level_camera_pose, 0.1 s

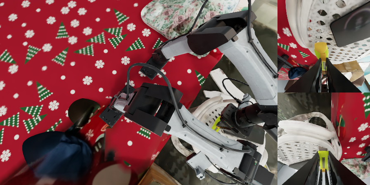R 257 607 -46, 14 98 16, -74 -1 68, 24. L 316 594 17, -19 96 -18, 71 1 -70, 12. Camera 1110, 0 97 24, 100 0 0
R564652239514598516426499568024 L579648254481596482571501430012

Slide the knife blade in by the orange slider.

R564652239513598517426498568000 L583648259486598488572502431010
